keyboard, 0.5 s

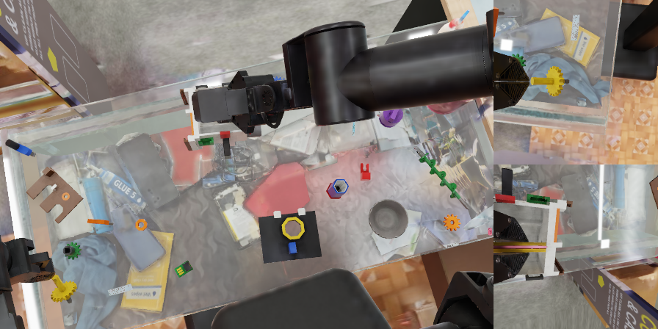R -55 867 288, -49 84 22, -12 -31 94, 12. L -355 882 -12, 3 100 -9, -94 0 -34, 0. Camera 961, 0 98 20, 100 0 0

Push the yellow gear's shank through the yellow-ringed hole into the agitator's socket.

R> d1 f8 s1 e1 l1 x12
